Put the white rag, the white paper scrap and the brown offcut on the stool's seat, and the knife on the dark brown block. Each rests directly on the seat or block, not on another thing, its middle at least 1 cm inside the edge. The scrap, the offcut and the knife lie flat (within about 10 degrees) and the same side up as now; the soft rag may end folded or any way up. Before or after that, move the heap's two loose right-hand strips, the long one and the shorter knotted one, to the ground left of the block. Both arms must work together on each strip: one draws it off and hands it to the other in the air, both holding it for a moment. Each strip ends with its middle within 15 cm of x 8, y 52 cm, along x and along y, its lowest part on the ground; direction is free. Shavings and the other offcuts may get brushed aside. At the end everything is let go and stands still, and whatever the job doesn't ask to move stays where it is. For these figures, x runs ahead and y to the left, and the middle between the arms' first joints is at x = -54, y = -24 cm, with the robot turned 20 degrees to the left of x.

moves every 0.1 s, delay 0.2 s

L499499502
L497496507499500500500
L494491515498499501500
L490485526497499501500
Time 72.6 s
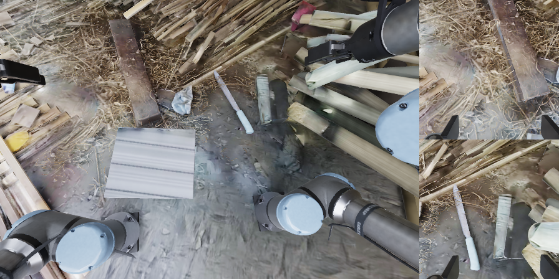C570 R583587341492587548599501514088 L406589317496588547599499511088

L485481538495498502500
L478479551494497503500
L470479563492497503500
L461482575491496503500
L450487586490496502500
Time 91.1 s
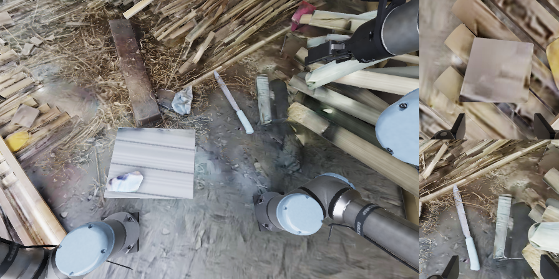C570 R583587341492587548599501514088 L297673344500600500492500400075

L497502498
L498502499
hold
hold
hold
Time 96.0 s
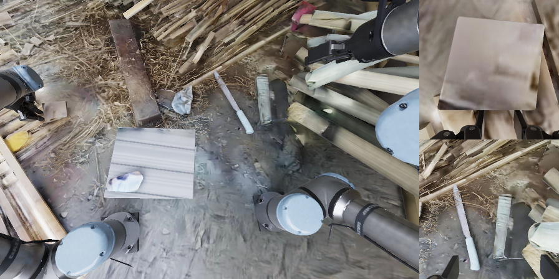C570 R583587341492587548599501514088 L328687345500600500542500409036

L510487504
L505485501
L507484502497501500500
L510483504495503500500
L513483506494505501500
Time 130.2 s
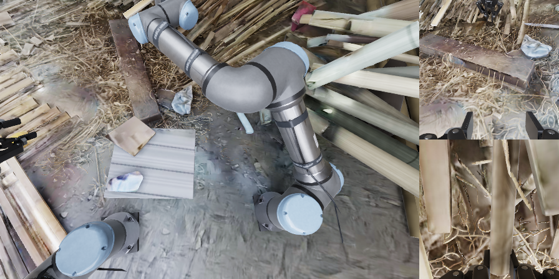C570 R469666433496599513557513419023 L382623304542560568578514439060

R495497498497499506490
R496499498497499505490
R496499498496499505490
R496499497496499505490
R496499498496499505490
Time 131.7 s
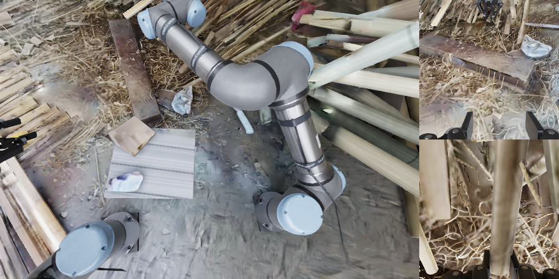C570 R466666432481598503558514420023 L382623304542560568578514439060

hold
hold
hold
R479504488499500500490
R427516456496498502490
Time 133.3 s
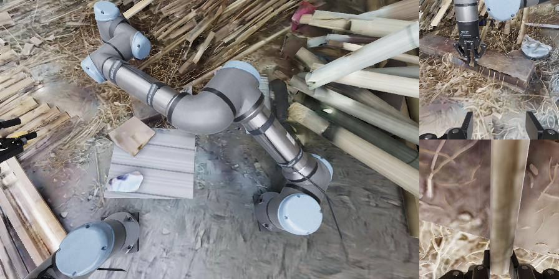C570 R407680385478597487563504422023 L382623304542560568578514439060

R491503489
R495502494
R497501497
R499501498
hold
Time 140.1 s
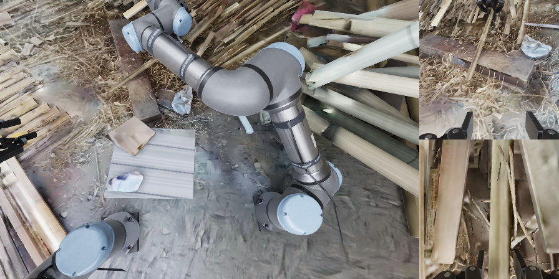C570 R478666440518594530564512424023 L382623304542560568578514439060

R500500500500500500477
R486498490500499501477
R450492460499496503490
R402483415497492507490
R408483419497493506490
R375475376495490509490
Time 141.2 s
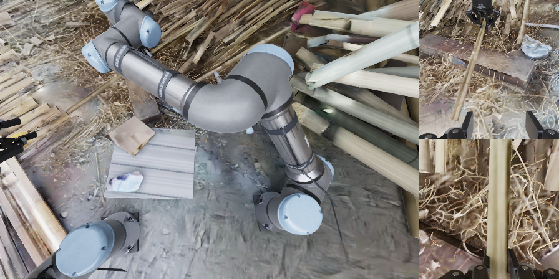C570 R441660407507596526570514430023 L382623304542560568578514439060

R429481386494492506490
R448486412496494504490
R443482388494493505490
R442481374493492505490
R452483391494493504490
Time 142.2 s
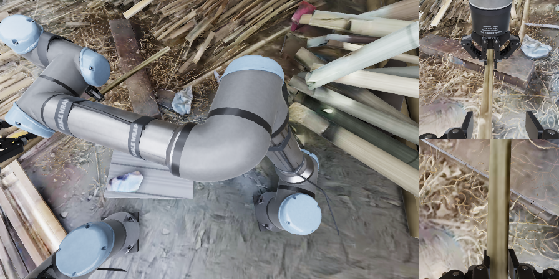C570 R406651346495599516578514439023 L382623304542560568578514439060

R499498494
R500498497
R500499498
hold
hold
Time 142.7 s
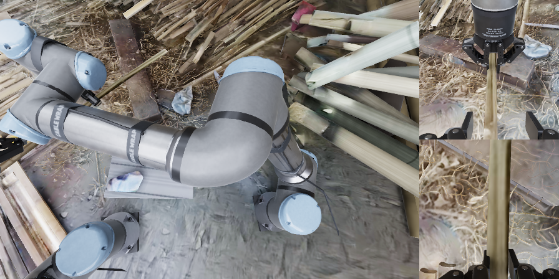C570 R406650343495599515579514440023 L382623304542560568578514439060

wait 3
L500502503
L501508509
L503516519
L506526530499500500500
L510534540
L515540548498500501500
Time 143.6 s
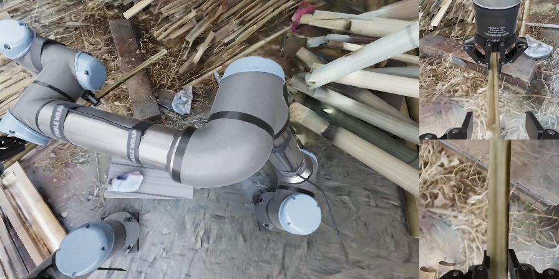C570 R406650343495599515579514440023 L382626307542560568578514439060

L521544553
L527546555
L531545553500500500500
L534542549
L535536542502499499500
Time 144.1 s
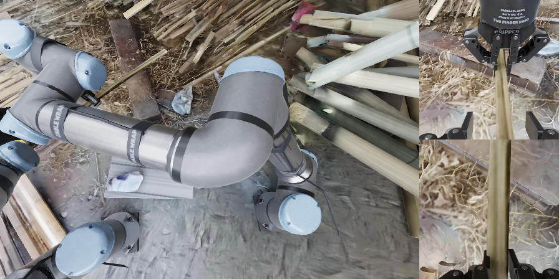C570 R406650343495599515579514440023 L388638322542562567578514439060

L532529533
L526521524
L517514515
L510508508
L505505504
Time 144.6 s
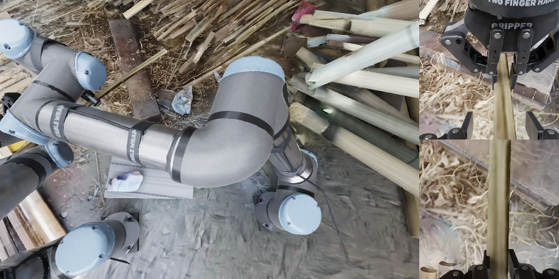C570 R406650343495599515579514440023 L397647333542560568578514440060

L503503502
L502502501
hold
hold
L500500500500500499460
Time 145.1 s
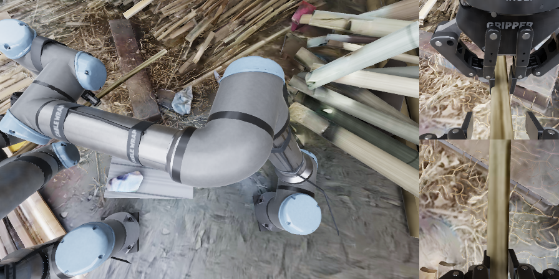C570 R406650343495599515579514440023 L398648334542560568579514440060

L500499499500500499460
L500498499500500500460
L499498499
L499498500500500500460
L499498500500500500463
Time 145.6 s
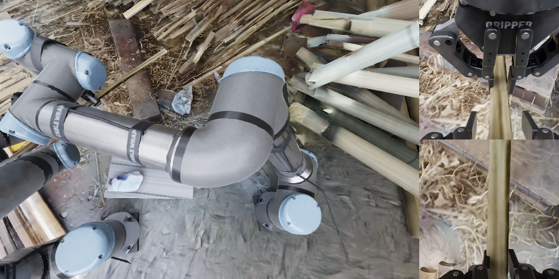C570 R406650343495599515579514440023 L398648334542560568579513440037

L498498501500500500477
L498498501500500500477
L498498501501500501477
L498498501
L498498501
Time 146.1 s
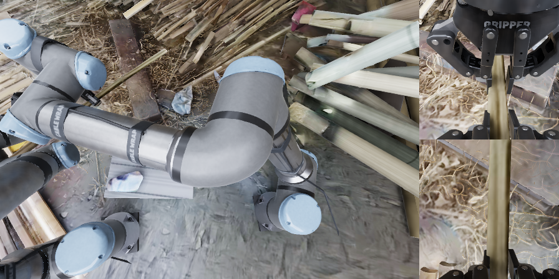C570 R406650344494599515579514440023 L399648334543560568578513439023

L498498501
L498499501
L499499501
L499499501
hold
hold
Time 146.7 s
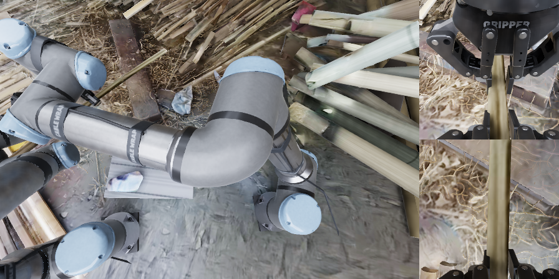C570 R405650344494599515579514440023 L398648334542560568578513439023

R502495499500500500519 L499499500
R503489499500500500519 L498499500
R505483500500500500519 L498499500
R505478500500500500519 L498499500
R505474500500500500515
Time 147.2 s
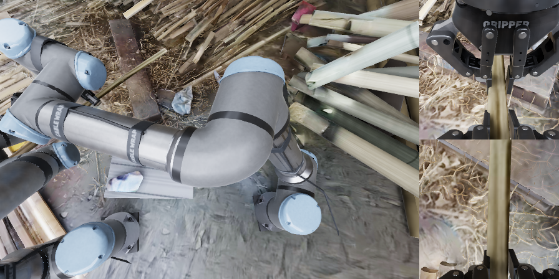C570 R406650344495599515579514440026 L399648334542560568578514439023

R505476501
R504482501
R503487501
R501492500
R501495500
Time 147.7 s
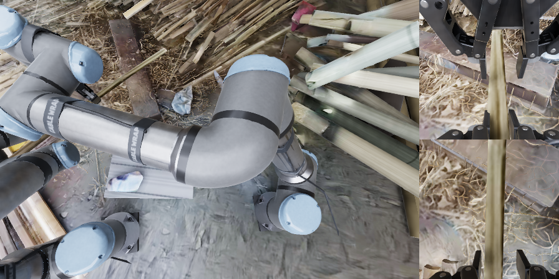C570 R407643344495599515579513440042 L398648334542560568578514440023

R500497500
hold
hold
hold
hold
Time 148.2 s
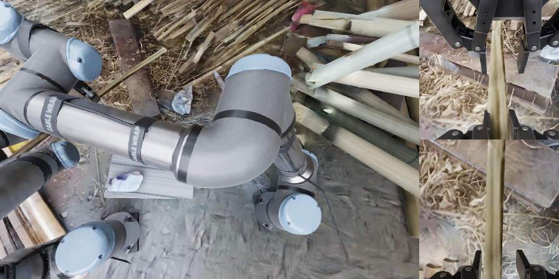C570 R407642344495599515579514440042 L398648334542560568578514440023

hold
R502502514500501501500
R508505552502503504500
R522509608505505507500
R521510601505505507500
R541513650509507509500
R535510618507506507500
R563513663511509508500
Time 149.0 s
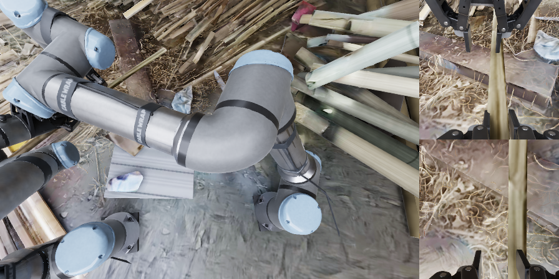C570 R412643365490598519576520438042 L398648334542560568578514440023

R553510628509507506500
R543508596507505504500
R571510629510507505500
R558508600508506504500
R595511642512509505500
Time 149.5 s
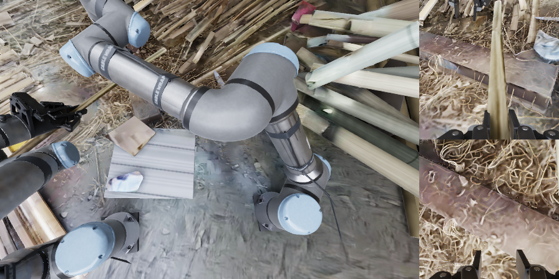C570 R426646403485595529569531435042 L398648334542560569578514440023

R578509612510507503500
R561507583507505502500
R583508598509507502500
R597508604511507502500
R584508588509506501500
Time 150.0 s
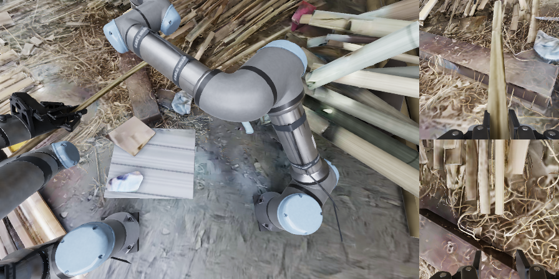C570 R448648437483591539563540434042 L398648334542560568578514440023

R576507575508506501500
R550505548505504500500
R531504529503502500500
R517503515
R508503507
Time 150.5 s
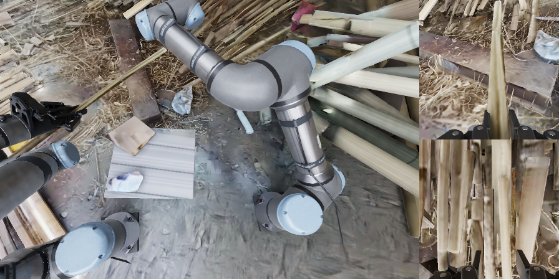C570 R471649459485587547559546434042 L398648334542560568578514440023

R504503503
R502503502
R501503501
R500503500
hold
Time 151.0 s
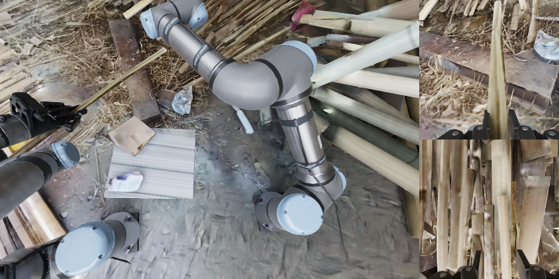C570 R473649461485586548559547434042 L398648334542560568578514440023

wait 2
L499501502499499500490
L495504507497495500490
L489509515495490500490
L482513524494483501490
L474514534493476501490
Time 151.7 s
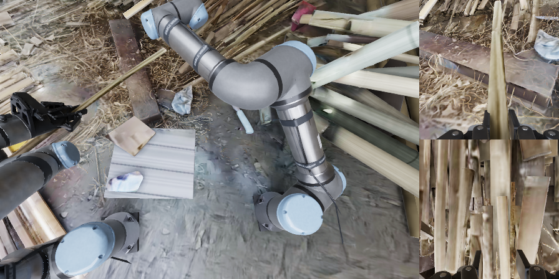C570 R473650461485587548559547434042 L398649334541561568580513441023

L468515542494470501490
L464512548495464500490
L461508552498460499490
L460502554502457497490
L461496552506456495490
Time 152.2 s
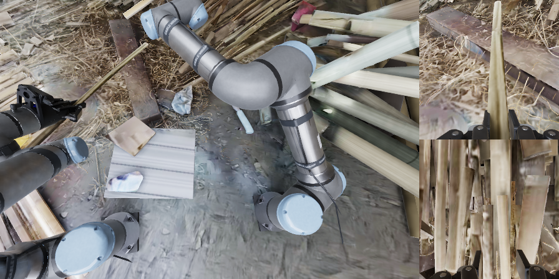C570 R473650461485587548559547434042 L389653346520566572593511465023

L464491549509456494490
L468487543512459493490
L473485536513464493490
L479485529512470493490
L485487520510478495490
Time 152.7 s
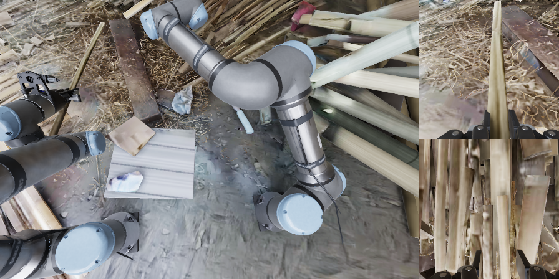C570 R473650461485587548559547434042 L378652360489561579599506509023

L491490513507486496490
L495494508505492498490
L497496505503496499490
L498497503
L499498502
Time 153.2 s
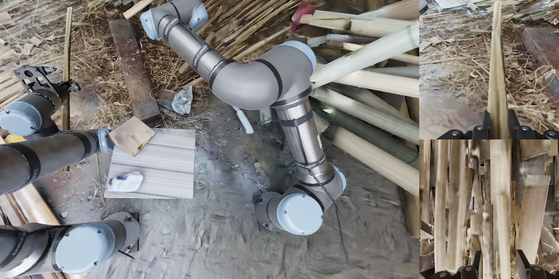C570 R473650461485587548559547434042 L375650365477555580596500527023

L499498501
hold
hold
hold
L500504505
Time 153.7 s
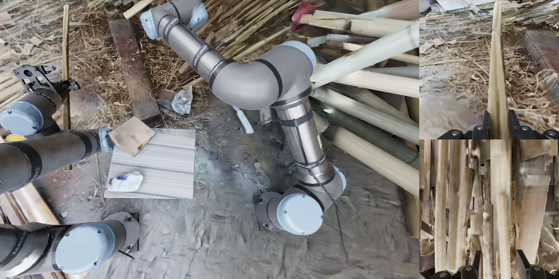C570 R473650461485587548559547434042 L375649365477554581596500528023

L501515520
L502533540
L504554561
L506576575
L508594580
L507578562
L508583555
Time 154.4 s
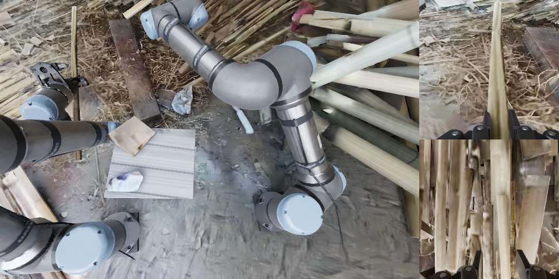C570 R473650461485587548559547434042 L376662381477554581596500528023

L507579545
L507568535
L505550523
L503532513
L502518506
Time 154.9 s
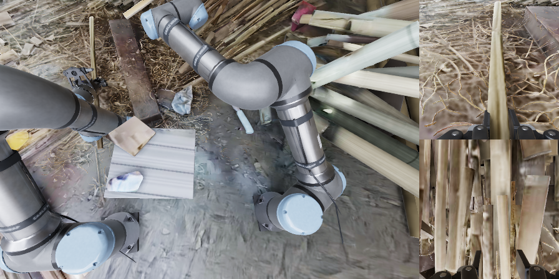C570 R473650461485587548559547434042 L378685396477554581596500528023

L501509503
L501504501
L500502500
hold
hold
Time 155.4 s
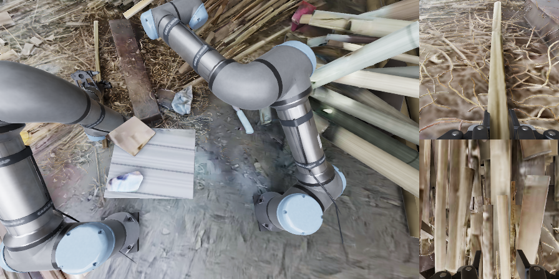C570 R473650461485587548559547434042 L378690398477554581596500528023

L500493500500500500537
L500487500500500500537
L500481500500500500537
L500477499500500500537
L500475499500500500535
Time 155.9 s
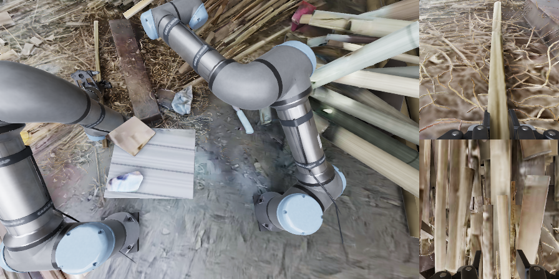C570 R473650461485587548559547434042 L378689398477554581596500528025

L500481499500500500519
L500486499
L500492499
L500496499
L500498499
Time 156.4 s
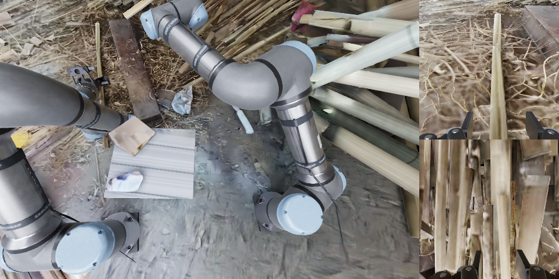C570 R473650461485587548559547434042 L378683398477554581596500528060

hold
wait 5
L501496499499501500500
L505486494497506502500
L511471486494514503500
L519454474491523505500
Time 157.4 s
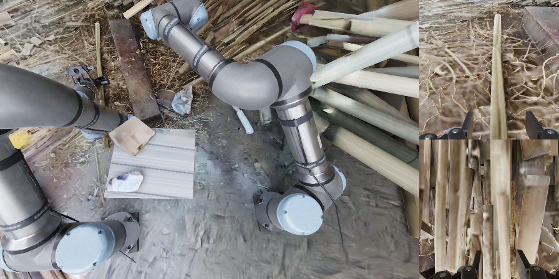C570 R473650461485587548559547434042 L379682397477555581596500527060

L527438458489532507500
L536425440489540508500
L545417422491546508500
L552414406494549507500
L542434422497538504500
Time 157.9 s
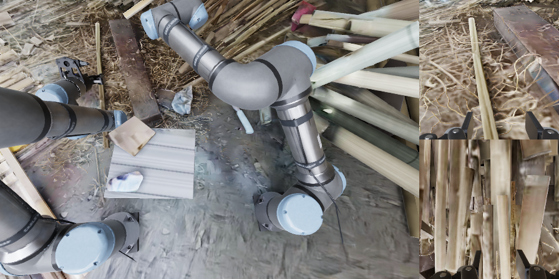C570 R473650461485587548559547434042 L387663384501563578599509492060

L545437415500537503500
L546441413502535502500
L548443411504535501500
L545449416505531501500
L536461433505524500500
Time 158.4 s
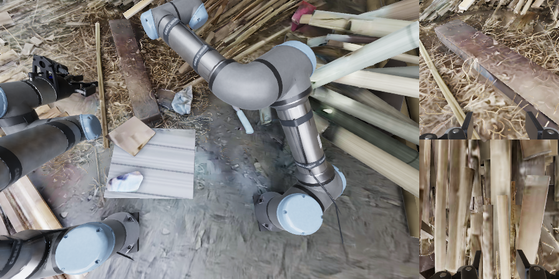C570 R473650461485587548559547434042 L400644361526564572590512457060

L524474454504516500500
L514486473502509500500
L507493486501505500500
L503497494
L501499497
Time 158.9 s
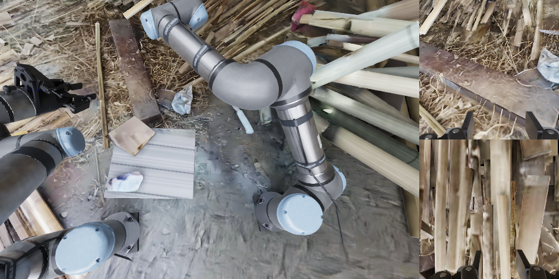C570 R473650461485587548559547434042 L408635344540561568579514441060

hold
hold
hold
hold
hold
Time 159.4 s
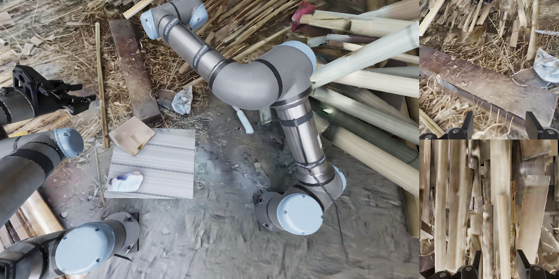C570 R473650461485587548559547434042 L408634344541561567578514440060

R497512508
R493535521500501500500
R491547527
R492543523
R495531516
R497519509
R499510505
